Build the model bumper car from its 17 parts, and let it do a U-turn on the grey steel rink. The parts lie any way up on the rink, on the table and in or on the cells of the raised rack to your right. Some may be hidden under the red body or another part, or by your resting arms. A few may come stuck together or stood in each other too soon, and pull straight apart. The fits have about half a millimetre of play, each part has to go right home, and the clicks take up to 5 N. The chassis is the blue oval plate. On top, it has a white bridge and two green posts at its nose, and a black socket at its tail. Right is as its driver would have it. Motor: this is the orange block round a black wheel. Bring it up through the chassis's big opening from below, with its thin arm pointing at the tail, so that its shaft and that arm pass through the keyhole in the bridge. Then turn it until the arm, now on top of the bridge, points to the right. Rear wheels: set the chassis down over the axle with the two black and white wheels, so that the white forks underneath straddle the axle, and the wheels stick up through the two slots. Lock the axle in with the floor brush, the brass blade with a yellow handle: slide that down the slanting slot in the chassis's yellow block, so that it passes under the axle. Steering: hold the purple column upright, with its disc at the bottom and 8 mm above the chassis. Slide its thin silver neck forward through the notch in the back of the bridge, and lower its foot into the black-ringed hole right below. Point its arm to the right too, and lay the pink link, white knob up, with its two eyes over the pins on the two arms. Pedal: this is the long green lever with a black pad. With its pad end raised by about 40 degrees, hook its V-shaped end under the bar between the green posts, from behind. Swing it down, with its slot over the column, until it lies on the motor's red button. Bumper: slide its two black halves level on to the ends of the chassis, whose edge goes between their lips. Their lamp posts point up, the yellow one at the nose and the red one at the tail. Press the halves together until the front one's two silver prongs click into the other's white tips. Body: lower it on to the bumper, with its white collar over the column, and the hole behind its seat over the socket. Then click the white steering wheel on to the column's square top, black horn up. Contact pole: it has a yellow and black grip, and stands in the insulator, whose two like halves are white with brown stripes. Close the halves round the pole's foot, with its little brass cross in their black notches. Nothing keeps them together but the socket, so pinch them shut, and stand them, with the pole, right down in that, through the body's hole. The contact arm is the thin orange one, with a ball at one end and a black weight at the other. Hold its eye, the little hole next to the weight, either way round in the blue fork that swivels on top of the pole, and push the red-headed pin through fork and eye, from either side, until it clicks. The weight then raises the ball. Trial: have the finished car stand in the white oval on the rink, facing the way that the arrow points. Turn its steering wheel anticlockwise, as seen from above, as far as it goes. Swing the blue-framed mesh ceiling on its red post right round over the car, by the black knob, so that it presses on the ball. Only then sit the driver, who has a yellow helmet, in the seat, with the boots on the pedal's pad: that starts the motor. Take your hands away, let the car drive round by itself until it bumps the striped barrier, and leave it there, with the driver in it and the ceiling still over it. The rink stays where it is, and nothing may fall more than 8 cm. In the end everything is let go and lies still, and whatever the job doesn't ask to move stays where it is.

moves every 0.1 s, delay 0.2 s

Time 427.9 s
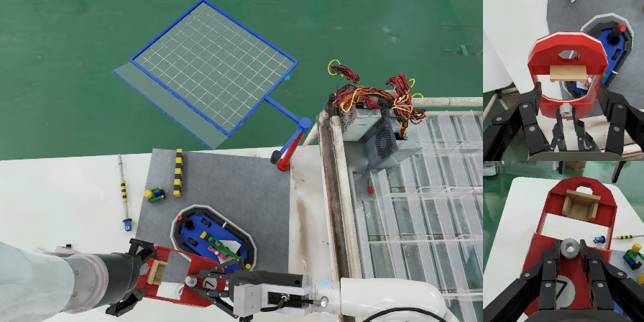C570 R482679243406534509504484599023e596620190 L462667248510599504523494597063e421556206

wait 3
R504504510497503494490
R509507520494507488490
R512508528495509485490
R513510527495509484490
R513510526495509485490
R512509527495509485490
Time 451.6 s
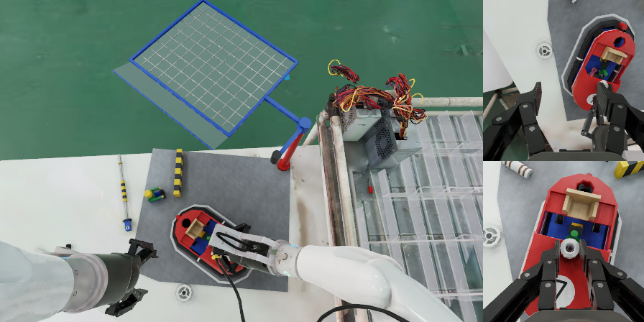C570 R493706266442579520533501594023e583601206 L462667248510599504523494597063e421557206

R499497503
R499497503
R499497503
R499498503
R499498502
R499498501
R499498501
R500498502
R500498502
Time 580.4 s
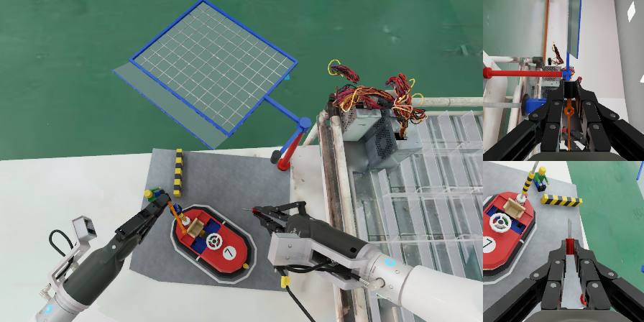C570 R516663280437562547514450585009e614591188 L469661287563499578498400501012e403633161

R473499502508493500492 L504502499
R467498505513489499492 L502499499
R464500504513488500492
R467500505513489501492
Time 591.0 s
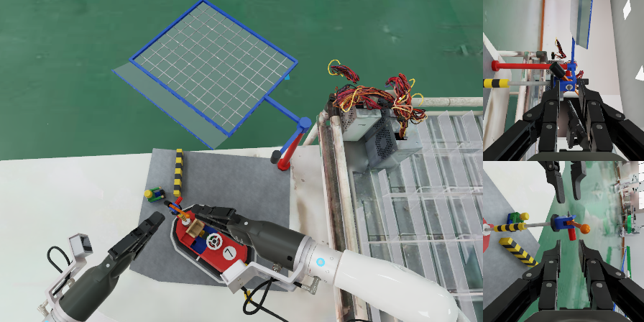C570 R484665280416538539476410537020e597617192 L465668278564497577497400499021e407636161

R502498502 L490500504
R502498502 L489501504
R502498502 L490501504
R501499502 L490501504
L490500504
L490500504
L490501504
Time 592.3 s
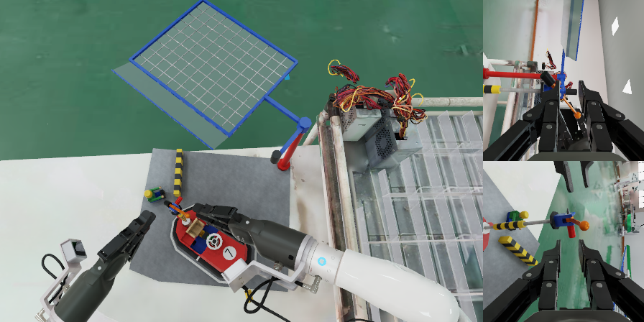C570 R485665281416538539477410537020e597617192 L456665279553490584484401499021e408639153

L469503505496486486505
L470507505496486486505
L471510505495486485500
L472514506495486484500
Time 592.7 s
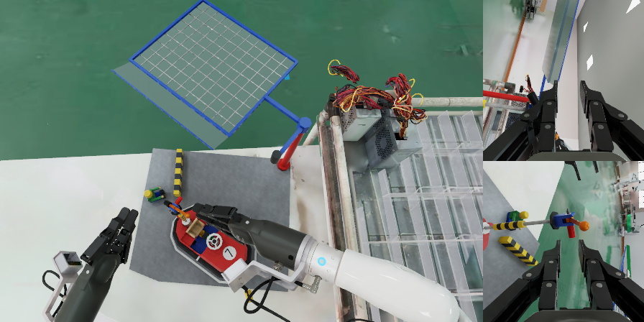C570 R485665281416538539477410537020e597617192 L447664281534485593464407499026e414644145

L473516506495486485500
L476519506494487485505
L478521505493488484505
L479523505493488484506
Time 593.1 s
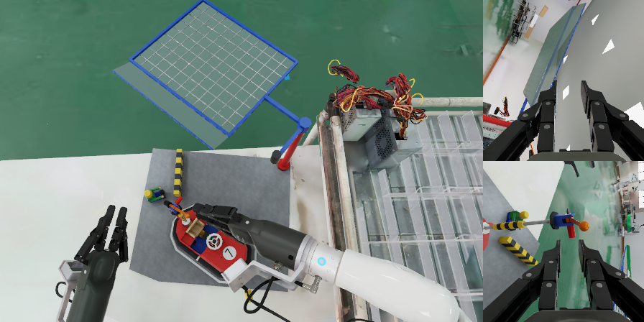C570 R485665281416538539477410537020e597617192 L439669283514487598445417497028e423649140

L481525505493488484500
L484527505493489484505
L486528505492489484500
L488529505492490483505
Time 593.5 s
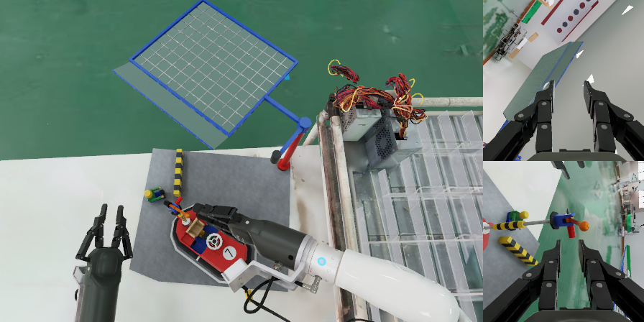C570 R485665281416538539477410537020e597617192 L434677286497494600428430494034e433652137

L491530504493490482500e519504503
L493532504492490483505e508502507
L497531505492491482500
L499530505493492480505
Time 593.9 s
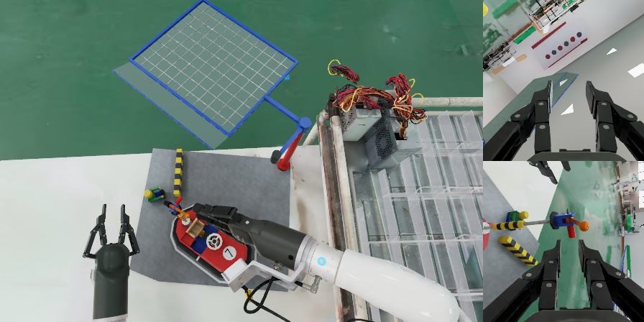C570 R485665281416538539477410537020e597617192 L431687288483507598416446489039e441654138

L501531504493493481500
L504530503493493481500
L506528503492493481500
L510527503492493481500
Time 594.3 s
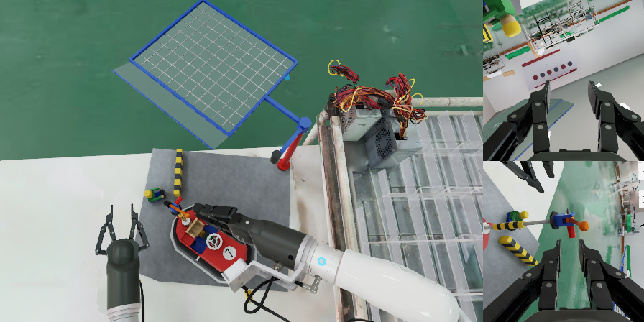C570 R485665281416538539477410537020e597617192 L433698290477521595407467485044e441654143

L513526503493493481500e494497521
L507518501496497489500
L505514501496498492500
L505515500495498491500
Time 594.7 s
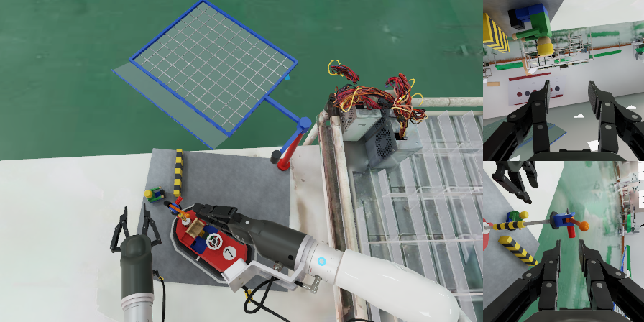C570 R485665281416538539477410537020e597617192 L439706291477535591403488480044e441653149

L510513501496498490500e490496515
L507512500497498492500e487495516
L499508500498499497500
L497507502498499498500
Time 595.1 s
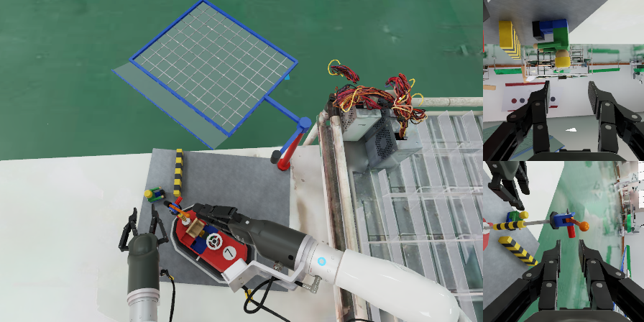C570 R485665281416538539477410537020e597617192 L443711291479542588402498478044e439652153

L496508503
L496508504498499498500e490494515
L498509504498499498500e489494516
L495507505499499499500
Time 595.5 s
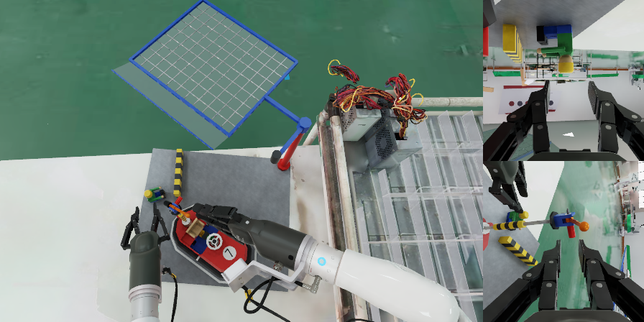C570 R485665281416538539477410537020e597617192 L444713292480545587403501477044e438651157

L494509503
L496507501
L497503501e493497506
L496502500e493497505
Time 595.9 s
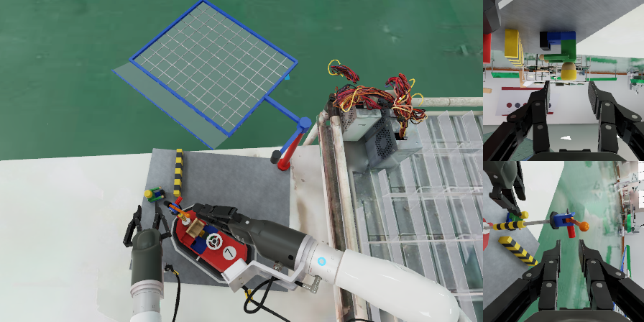C570 R485665281416538539477410537020e597617192 L444714294480545587403502477044e436650160

L493503499
L492504498
L494503499
L494503499
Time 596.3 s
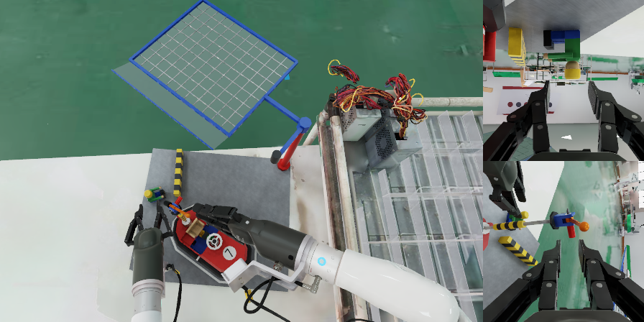C570 R485665281416538539477410537020e597617192 L445714294481545587403502477044e435650162

L494504498
L494503499
L494503499
L494503499
L494503499
L494503499
L495502499
L497502499
L498502500
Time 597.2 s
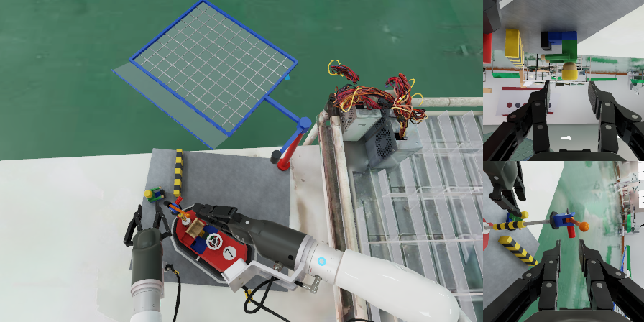C570 R485665281416538539477410537020e597617192 L443714294480545587403502477044e435650162

L499502500
hold
hold
hold
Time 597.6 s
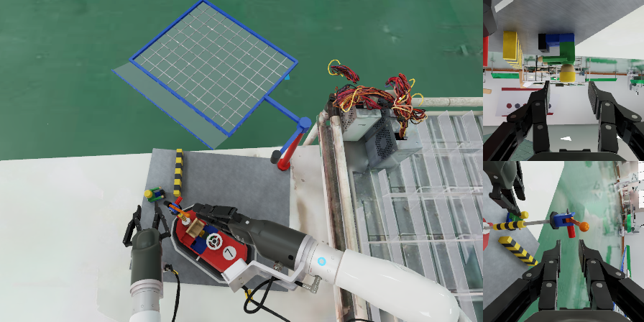C570 R485665281416538539477410537020e597617192 L443715294480546587403502477044e435649162

L497503509500500500493
L495506519501500500493
L495506521501500501495
L498507518
L500505512e501493518
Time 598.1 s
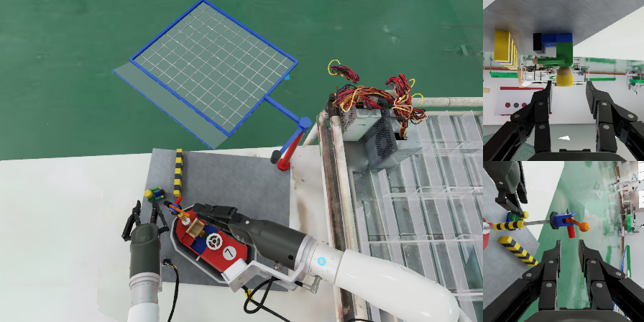C570 R485665281416538539477410537020e597617192 L441717300479545587403501476038e436648166

L501502507e497493514
L499502504
L495503502
L499502501500500500462
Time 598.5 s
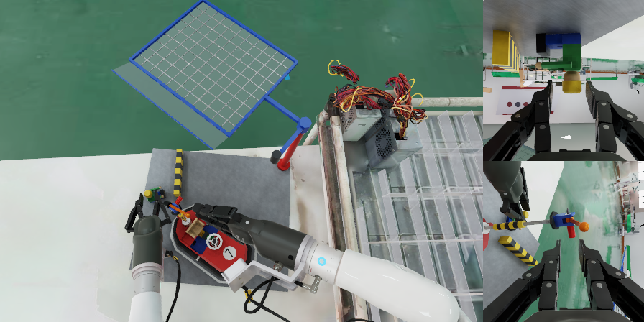C570 R485665281416538539477410537020e597617192 L441718303479545587403501476038e438647171

L502501501500500500462
L502501500500500500474
L502501500500500500479
L501501500500500500479
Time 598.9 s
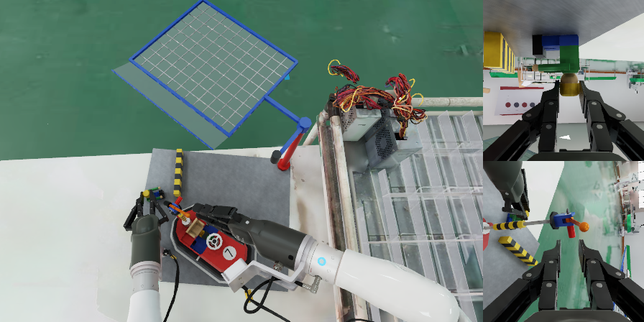C570 R485665281416538539477410537020e597617192 L440719304479545587403501476022e438646172

L501501499500500500479
L501496499
L502490499
L500481499e483494503
